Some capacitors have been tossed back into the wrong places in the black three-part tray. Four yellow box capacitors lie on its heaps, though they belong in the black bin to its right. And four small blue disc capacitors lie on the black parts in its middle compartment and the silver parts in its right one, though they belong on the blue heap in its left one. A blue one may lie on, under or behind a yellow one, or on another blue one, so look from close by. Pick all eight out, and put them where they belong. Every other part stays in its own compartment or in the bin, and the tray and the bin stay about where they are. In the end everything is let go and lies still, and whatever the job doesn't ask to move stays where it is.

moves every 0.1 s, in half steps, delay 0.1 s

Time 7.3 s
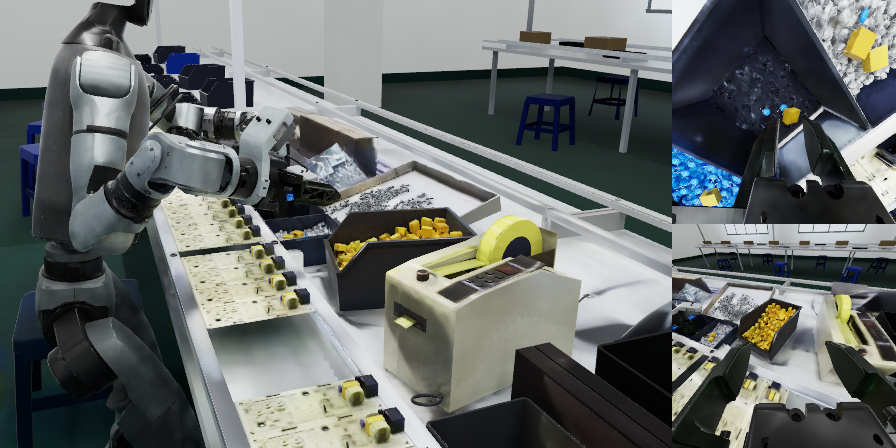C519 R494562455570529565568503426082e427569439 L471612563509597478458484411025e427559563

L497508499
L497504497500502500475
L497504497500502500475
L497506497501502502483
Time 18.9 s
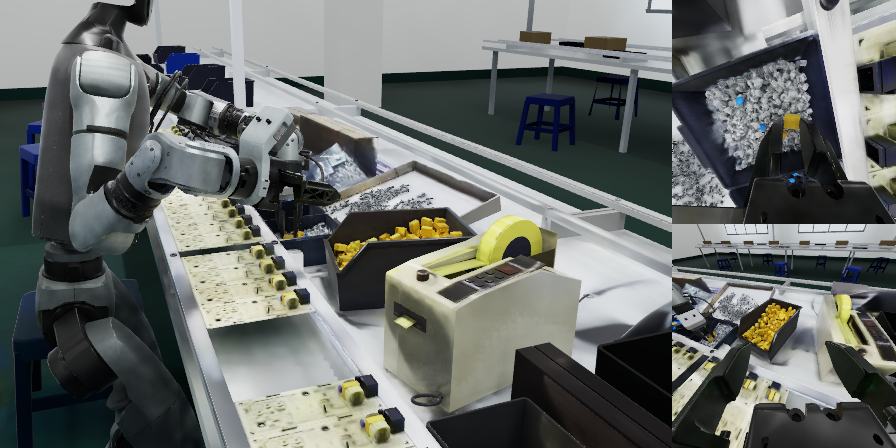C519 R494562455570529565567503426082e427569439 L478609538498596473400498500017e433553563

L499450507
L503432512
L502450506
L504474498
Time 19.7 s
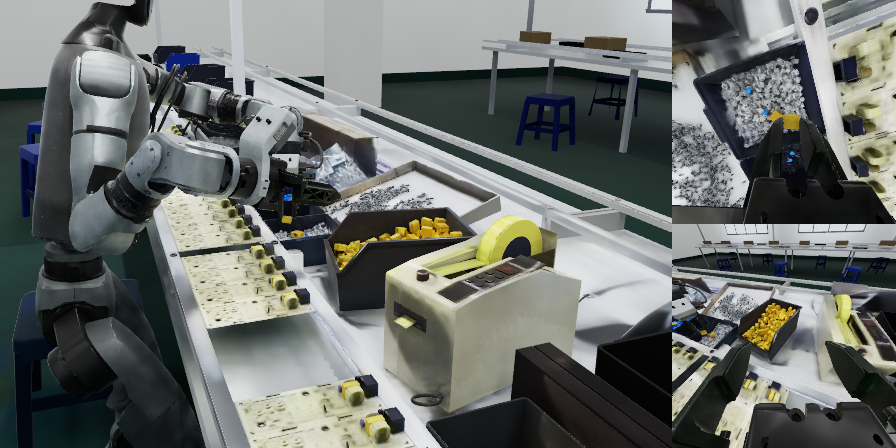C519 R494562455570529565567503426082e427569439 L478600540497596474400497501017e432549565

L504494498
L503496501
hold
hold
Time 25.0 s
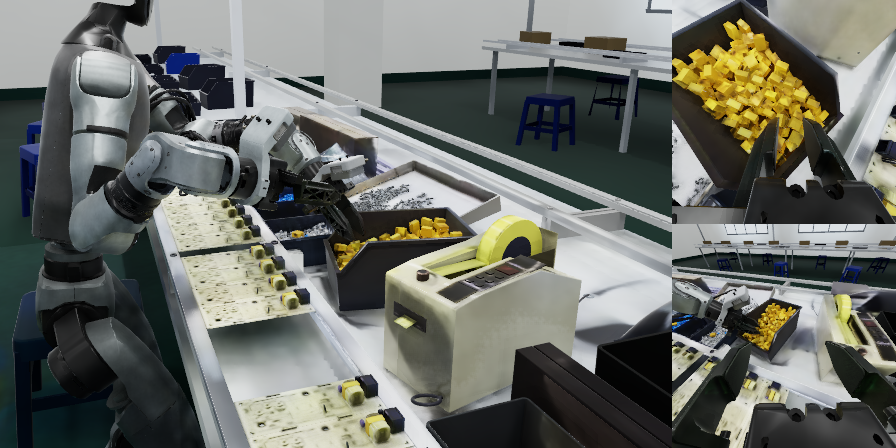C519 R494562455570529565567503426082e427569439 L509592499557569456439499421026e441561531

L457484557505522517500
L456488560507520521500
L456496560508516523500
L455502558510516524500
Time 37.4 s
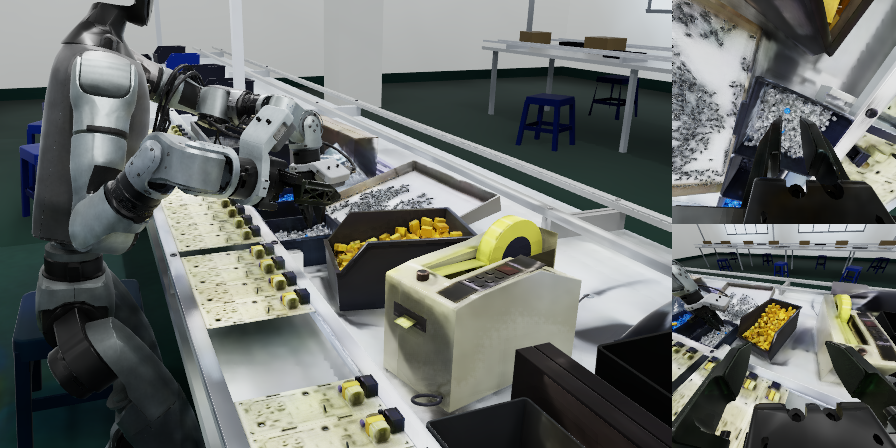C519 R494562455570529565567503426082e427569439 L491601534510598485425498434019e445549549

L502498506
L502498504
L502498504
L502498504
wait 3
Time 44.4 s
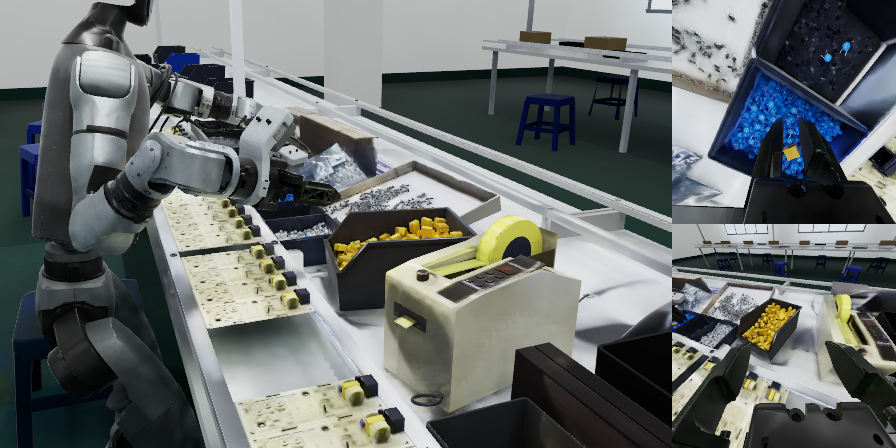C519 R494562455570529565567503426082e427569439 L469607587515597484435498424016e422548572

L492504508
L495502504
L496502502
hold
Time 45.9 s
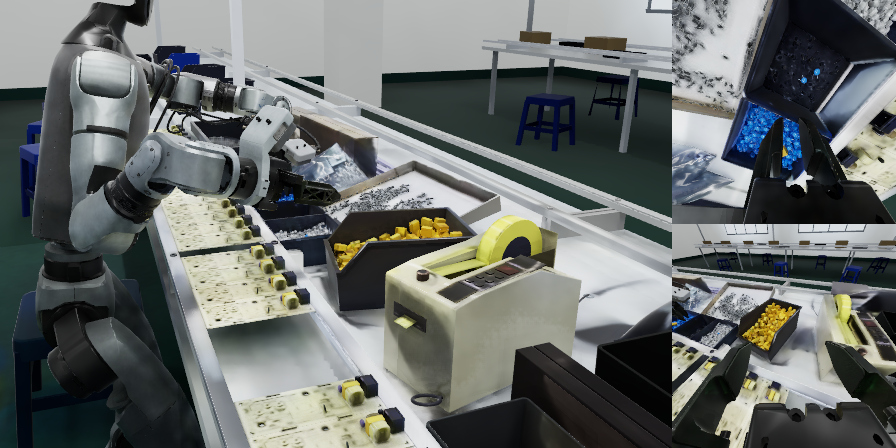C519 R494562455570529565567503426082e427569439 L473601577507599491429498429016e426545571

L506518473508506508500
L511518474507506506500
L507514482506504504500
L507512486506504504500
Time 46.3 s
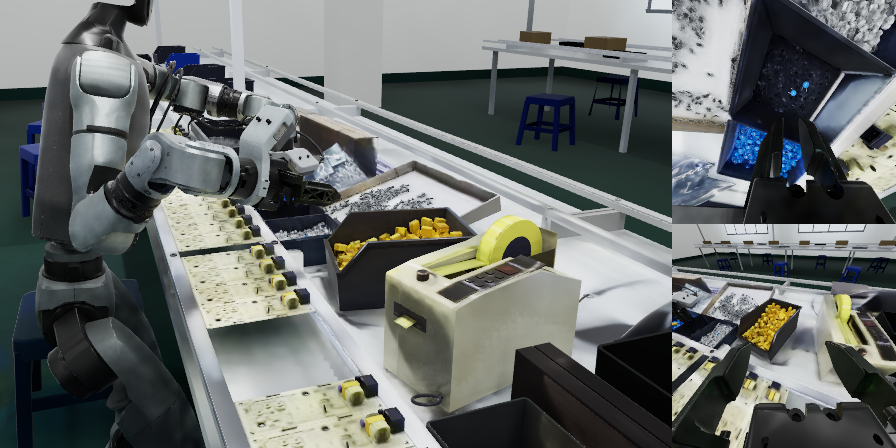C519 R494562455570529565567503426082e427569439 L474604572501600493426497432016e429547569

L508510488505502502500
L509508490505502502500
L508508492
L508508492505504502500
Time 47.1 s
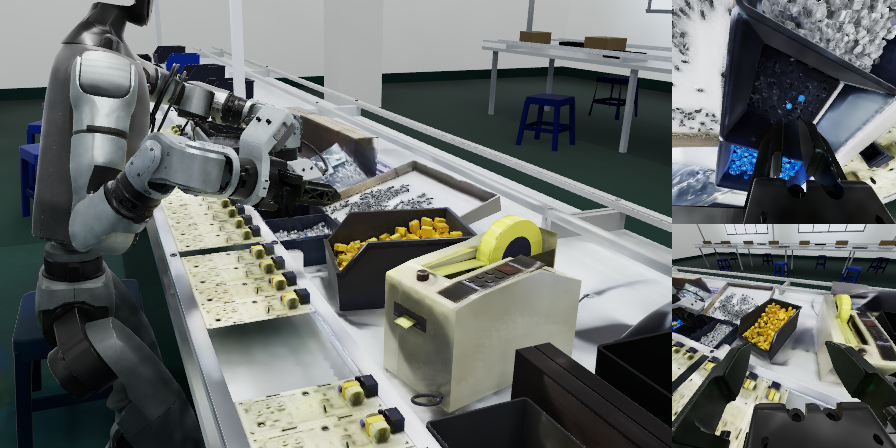C519 R494562455570529565567503426082e427569439 L475607568499600497425497434016e432549566

L503500497
L503500497
L503500497
L504498498
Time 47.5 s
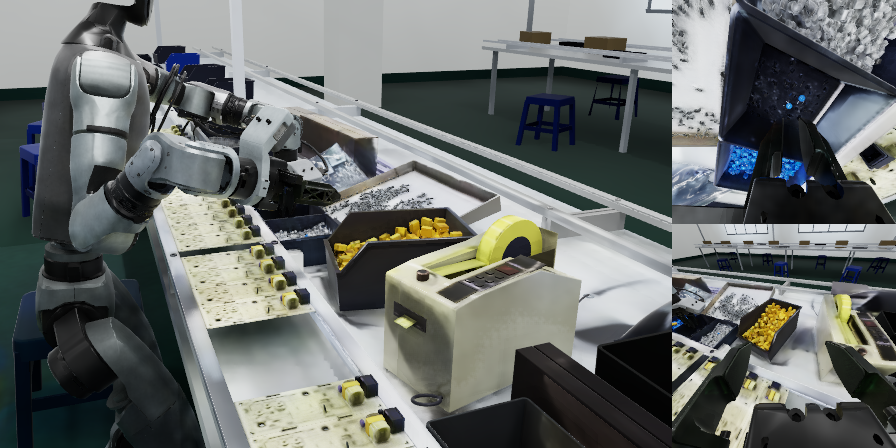C519 R494562455570529565567503426082e427569439 L475608568498600497425497434016e432549566

L504498498
hold
hold
hold
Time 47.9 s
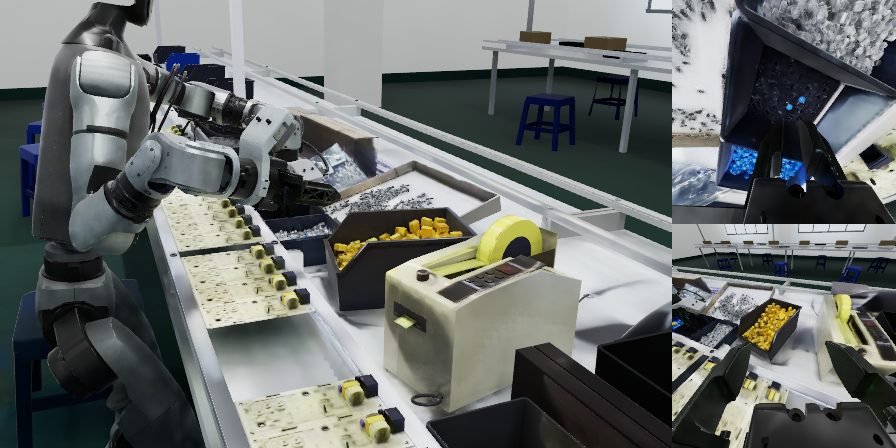C519 R494562455570529565567503426082e427569439 L475608568499600497425497434016e433549565

hold
L501516502
L499532503
L497536503
L497530503
L501520502
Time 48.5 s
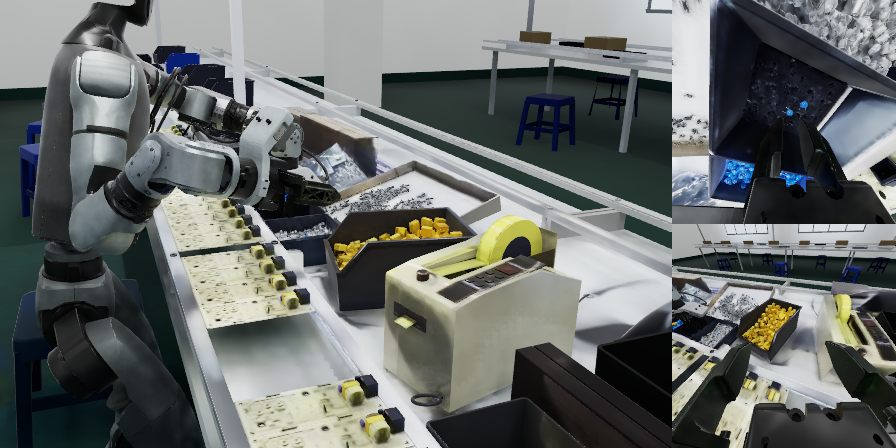C519 R494562455570529565567503426082e427569439 L475612568498600498425497434016e433551564

L501516502
L499510503
L498508501
L497506499
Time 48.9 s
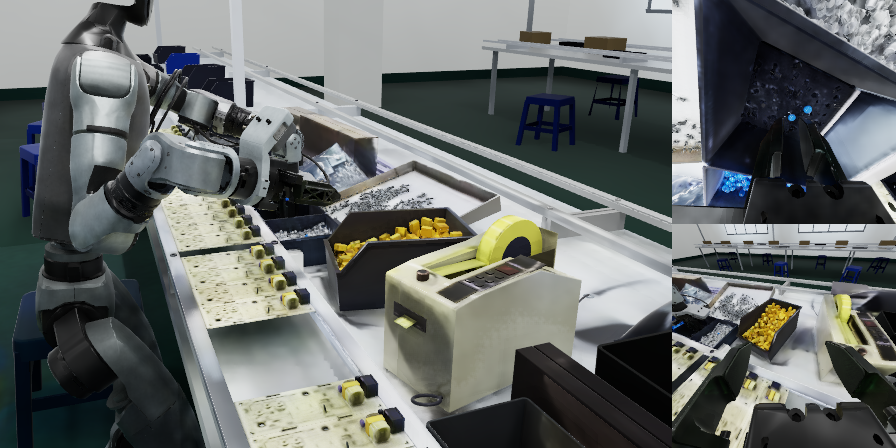C519 R494562455570529565567503426082e427569439 L476614568499600498425498434016e433552563

L498504501
L497504499498500501484
L497504499499500503484
L497504497499500503494
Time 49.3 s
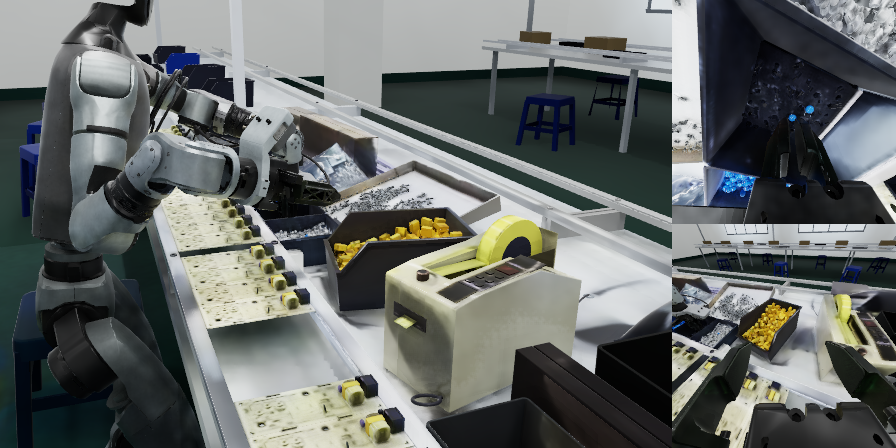C519 R494562455570529565567503426082e427569439 L476614569499600498425498434007e433552563

L497504497500500500494
L497504497500502500494
L497492497
L497480497
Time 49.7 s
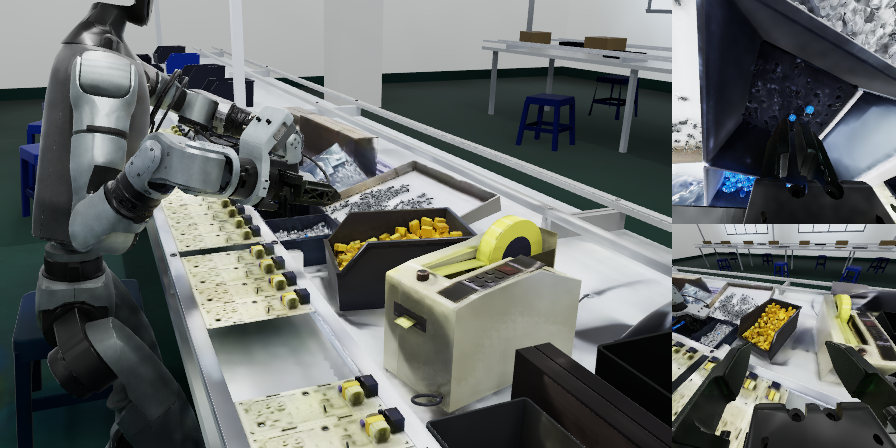C519 R494562455570529565567503426082e427569439 L476614569499600498425498434007e433552563

L497462499
L501448502
L502440499
L501438497
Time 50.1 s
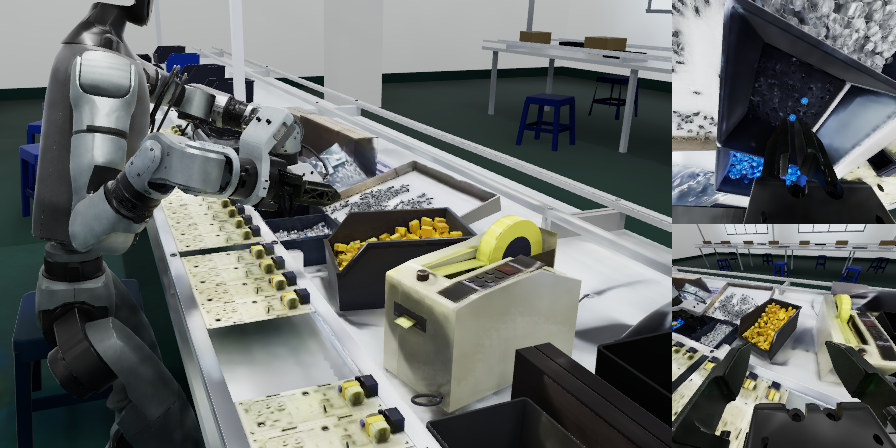C519 R494562455570529565567503426082e427569439 L475608568499600498424498435007e432550565

L501458497
L501480497
L500494500
L502494504
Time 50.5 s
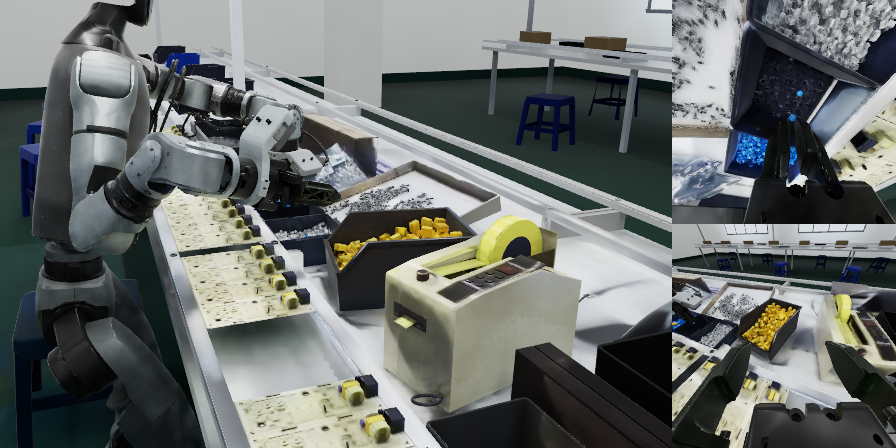C519 R494562455570529565567503426082e427569439 L475602568498600498424497435007e432546567

L503494503
L502496504
hold
hold
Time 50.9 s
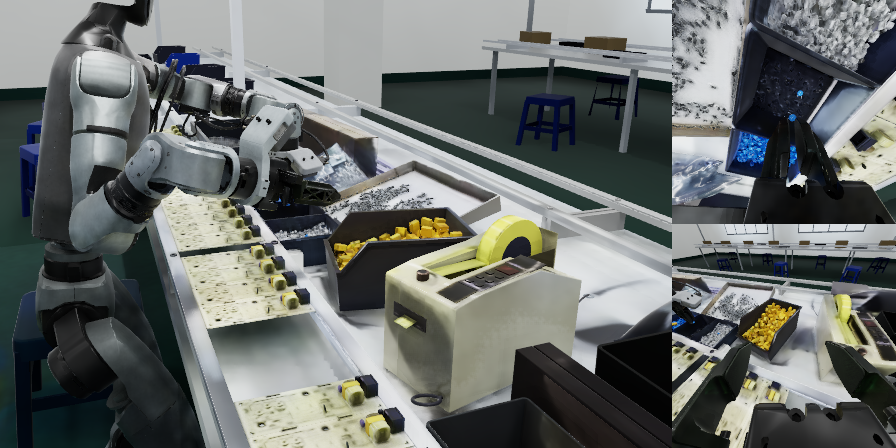C519 R494562455570529565567503426082e427569439 L476602568499600498424498435007e432546567

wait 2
L490494517495500498494
L483490536491500493494
L476488545486502488494
L477490543483506486494
L479496544483506486494
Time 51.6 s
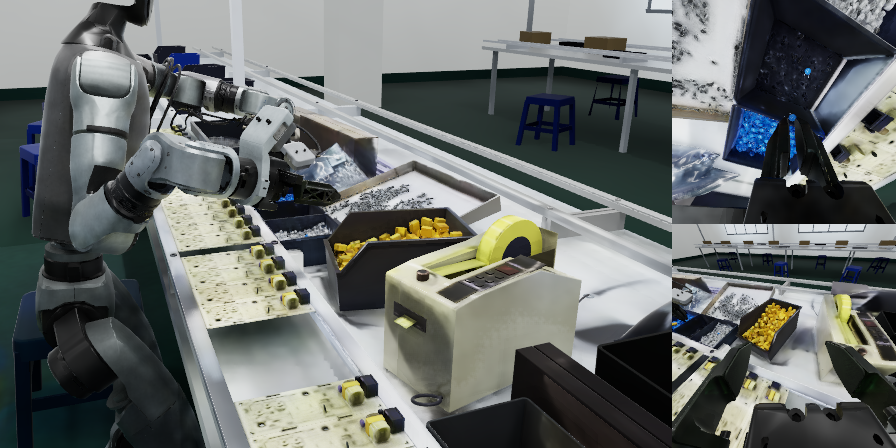C519 R494562455570529565567503426082e427569439 L471601576501600494425497433007e426545571

L484502539483506486494
L489504531486502488494
L492512523492502491494
L494516518492502492494
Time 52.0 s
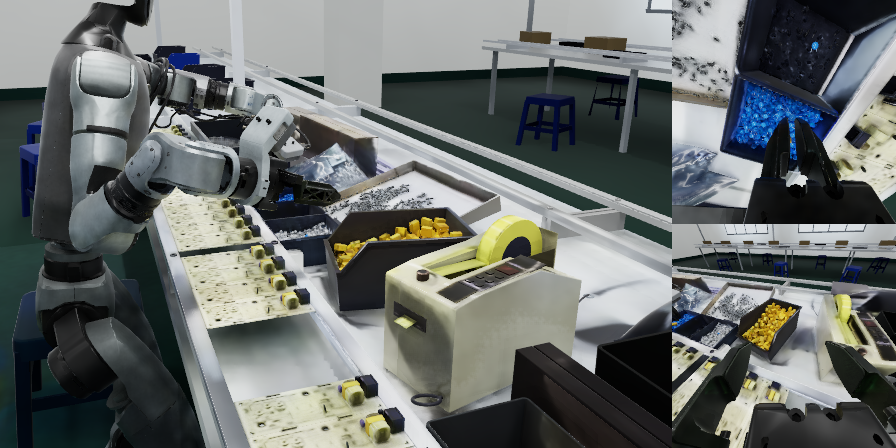C519 R494562455570529565567503426082e427569439 L467601583508599486424497435007e420544574

L492520517495500493494
L495516513496500495494
L497514508494500496494
L498510505
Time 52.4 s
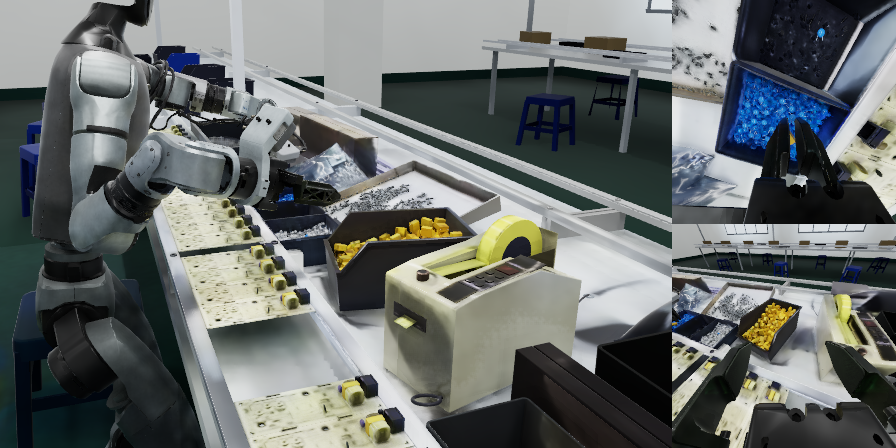C519 R494562455570529565567503426082e427569439 L466604586510598484423498436007e419545574

L496512502
L497514499
L498516501
L498516501
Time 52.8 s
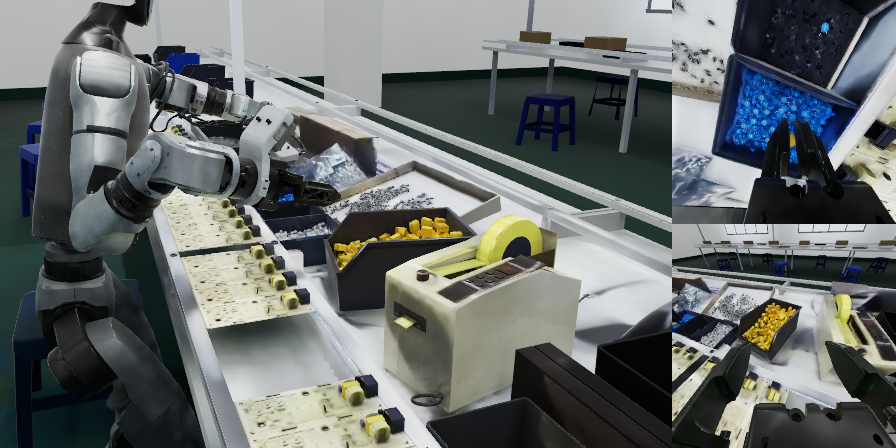C519 R494562455570529565567503426082e427569439 L466605587511598483423497436007e419546574

L498512501
L498508501499500498514
L497504499499500498509
L497504499498500501506
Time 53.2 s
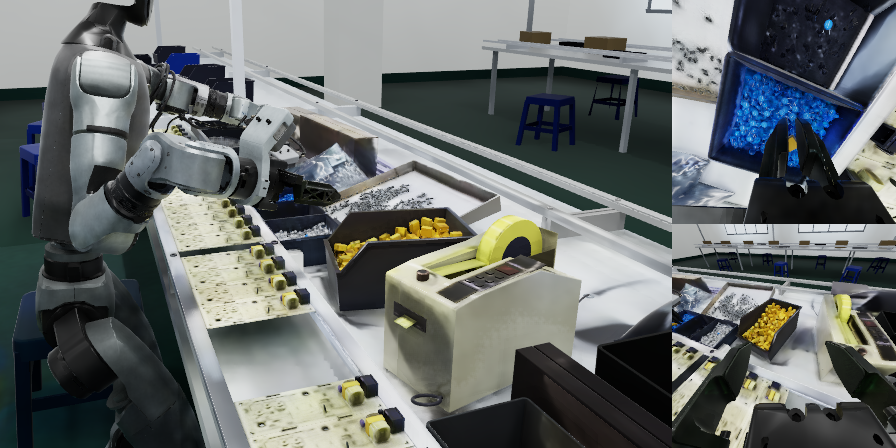C519 R494562455570529565567503426082e427569439 L466607587512598482423498436012e420547573

hold
hold
hold
hold
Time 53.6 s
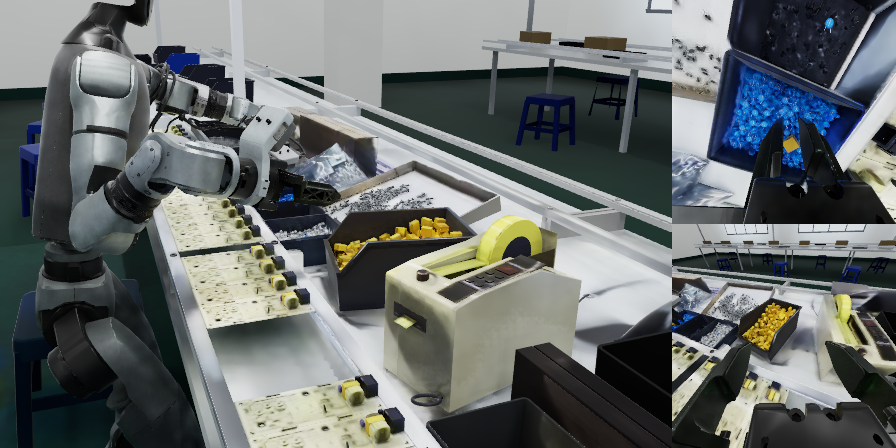C519 R494562455570529565567503426082e427569439 L466607588512598482424498436016e420547573

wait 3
L502482488504504498500
L506462478506508499500
L516458456512516497500
L524468440516520497500
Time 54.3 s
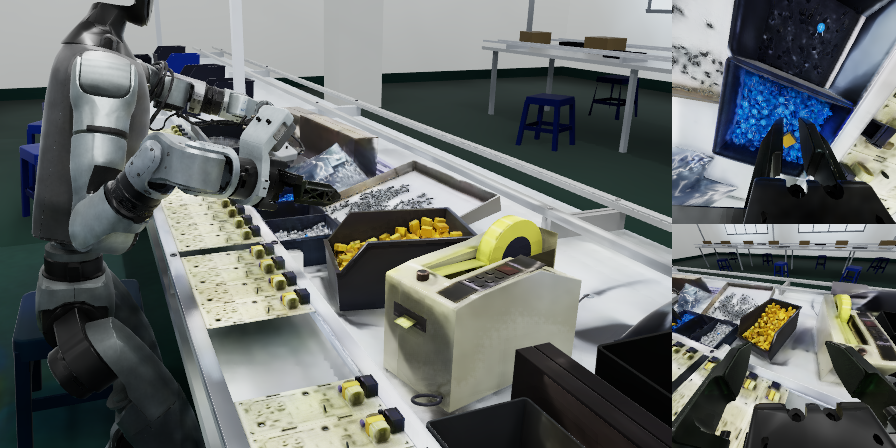C519 R494562455570529565567503426082e427569439 L466604585511598484422499438016e418546574

L524488433521524498500
L521502437523524497500
L515506459516516497500
L514508466514514498500
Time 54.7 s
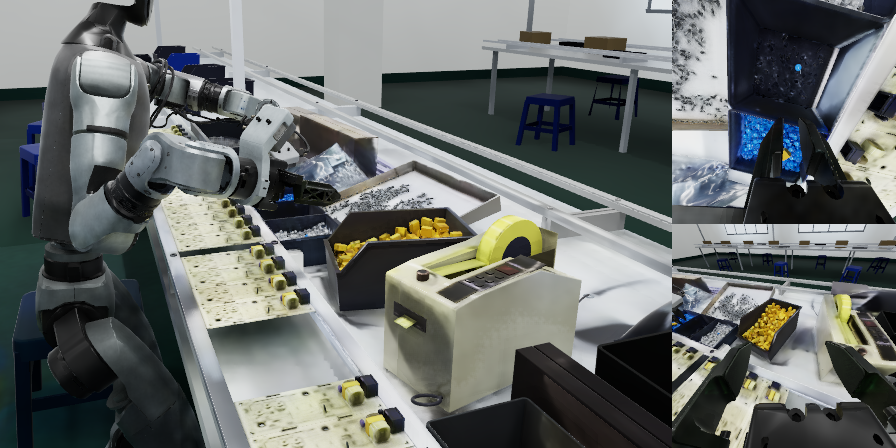C519 R494562455570529565567503426082e427569439 L469602574511599492414505449016e419545574

L513512470514512498500
L514514468512514497500
L511510476512510497500
L512506482510508498500
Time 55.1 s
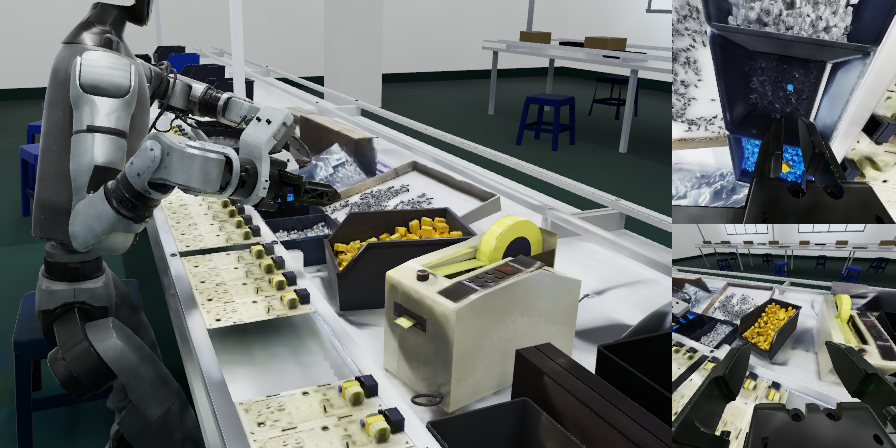C519 R494562455570529565567503426082e427569439 L471604568511599498410509457016e421547573

L511504485507508497500
L510504487507508497500
L510504487506506498500
L508506488506506498500
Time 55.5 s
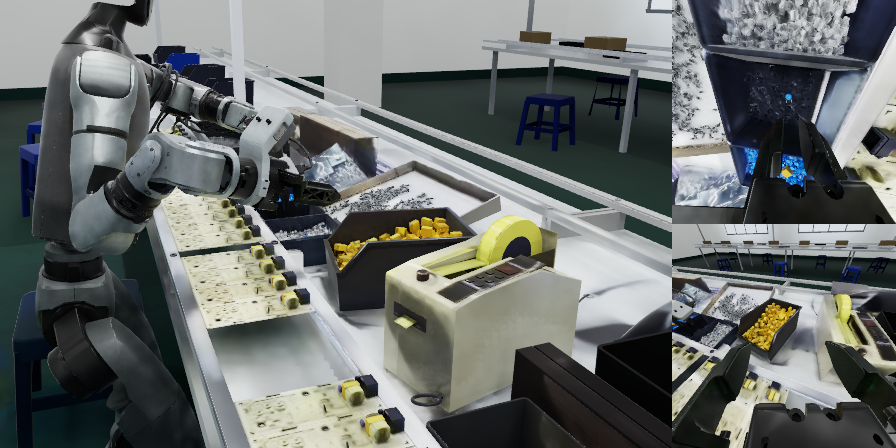C519 R494562455570529565567503426082e427569439 L472606565511599501409511461016e423548572

L509504490506506498500
L509504490506506498500
L507502491506504498500
L507498495
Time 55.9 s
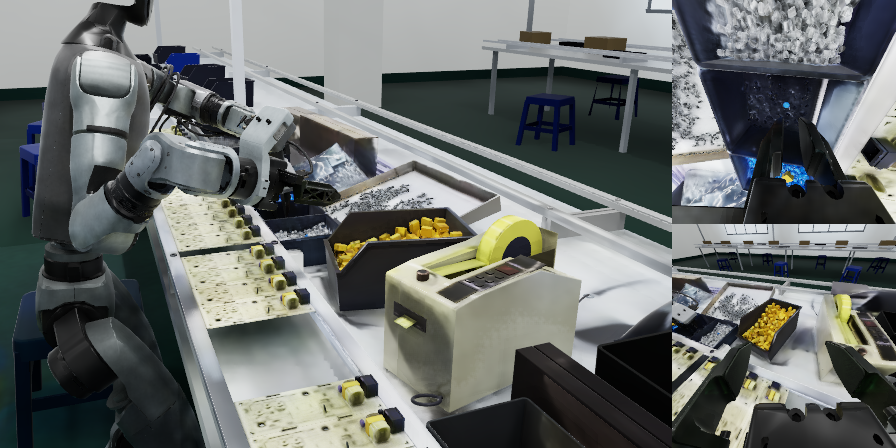C519 R494562455570529565567503426082e427569439 L473607563511599502408511463016e424549571

L506496498
L506496498
L506496499
L506496499
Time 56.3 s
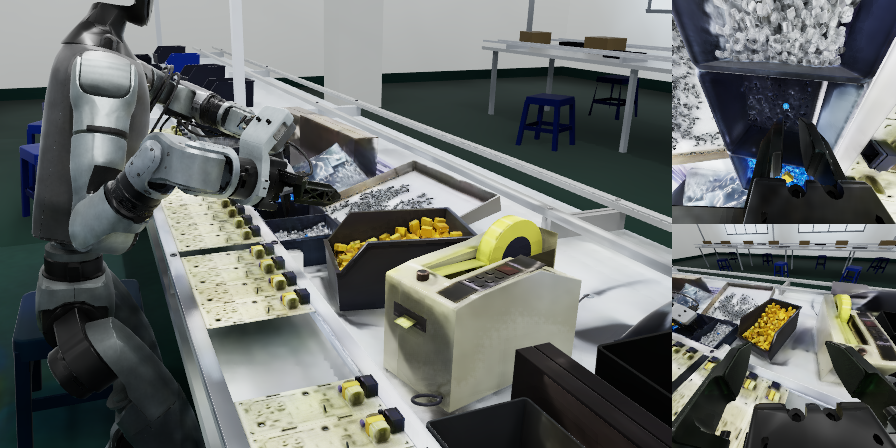C519 R494562455570529565567503426082e427569439 L473607563511599504408512464016e425549570

L506496498
L504498498
hold
hold
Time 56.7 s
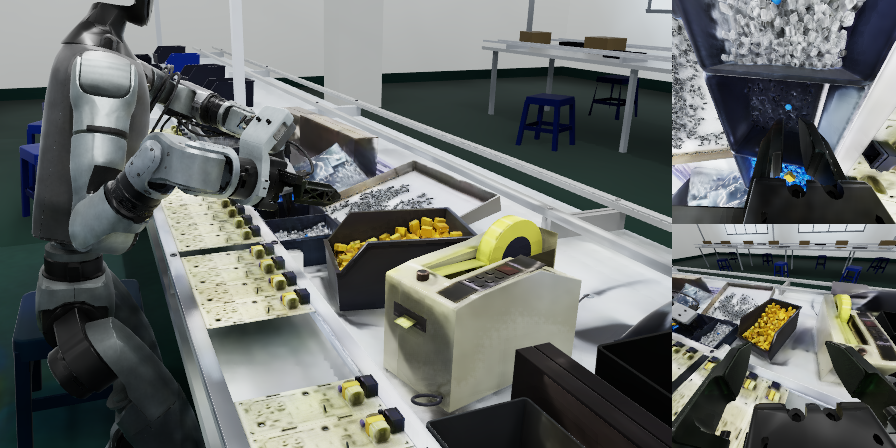C519 R494562455570529565567503426082e427569439 L473607562512599504408513464016e425550570

hold
L504510500500484500500
L506518499500468500500
L506528504498468501500
L502532510498474501500
L502528510500486500500
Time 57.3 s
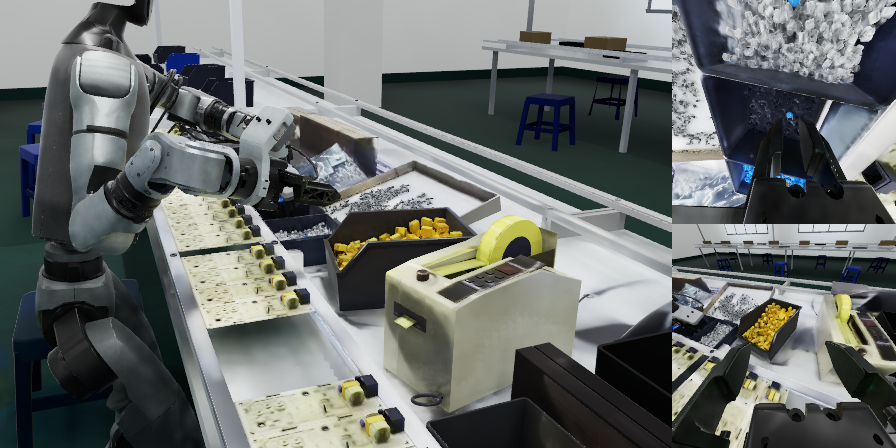C519 R494562455570529565567503426082e427569439 L475610562512599506413513453016e427552567

L501522506500492500500
L500514504
L498510501
L497506499
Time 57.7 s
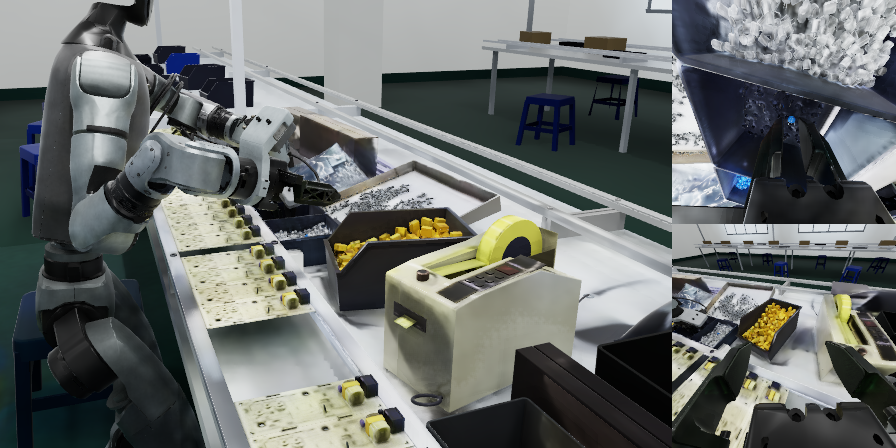C519 R494562455570529565567503426082e427569439 L475614563512599507415514449016e428554566

L496506500
L495506498499500503484
L495506498499500503484
L496508500498500501493
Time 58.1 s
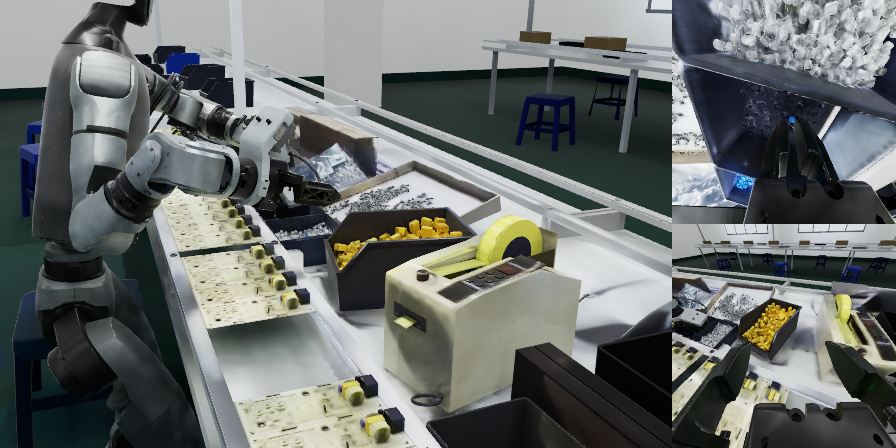C519 R494562455570529565567503426082e427569439 L475613563512599506415513449008e428554566

L497508499498500501493
L497506497498500501493
L497496497
L497484497
L492466497
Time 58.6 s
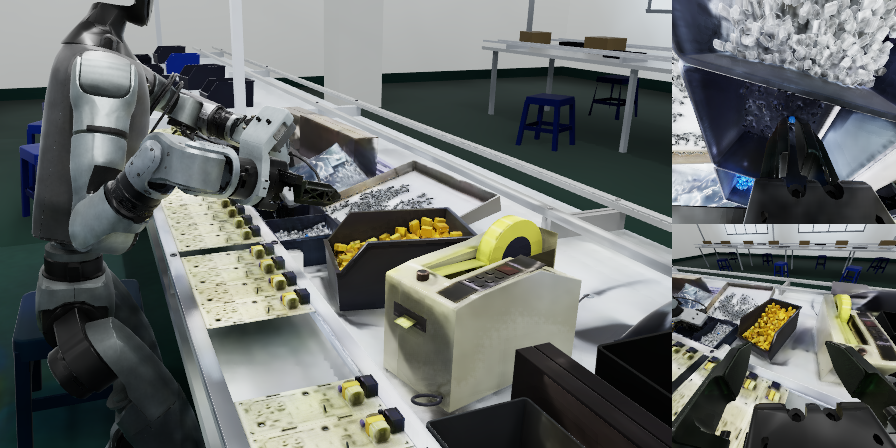C519 R494562455570529565567503426082e427569439 L475613563512599506415513449008e428554566

L491454495
L488448492
L489446489
L490466491
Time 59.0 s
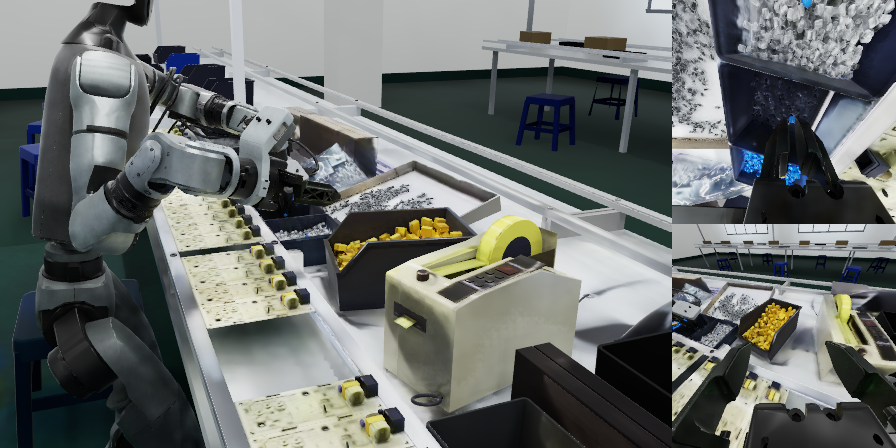C519 R494562455570529565567503426082e427569439 L475605563512599506415514449008e427550568

L493486494
L495500498
L496500500
hold
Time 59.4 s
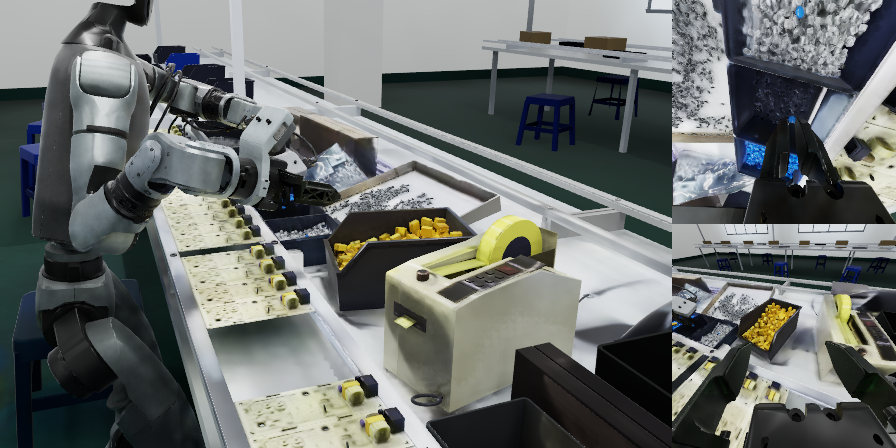C519 R494562455570529565567503426082e427569439 L474602562512599506415513449008e427548569

hold
hold
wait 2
L493496525494492501493
L488492549487484499493
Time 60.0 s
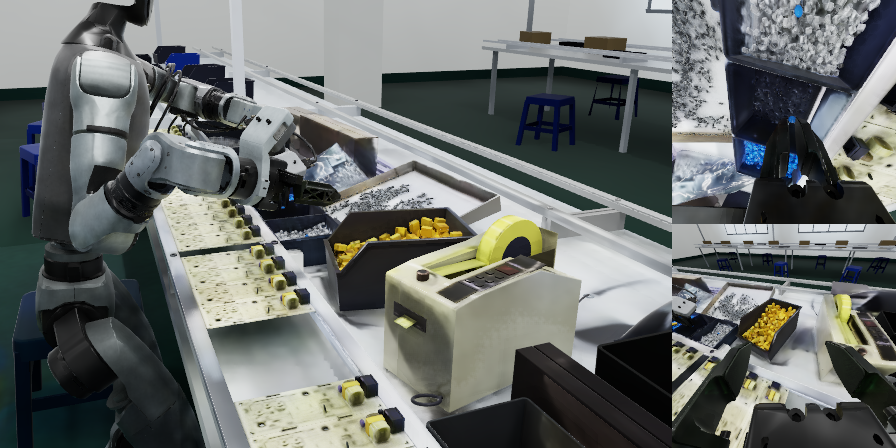C519 R494562455570529565567503426082e427569439 L473602562511599505415512448008e426548570

L485490567480476498493
L489488570476476495493
L489492572474474496493
L490496567476476495493
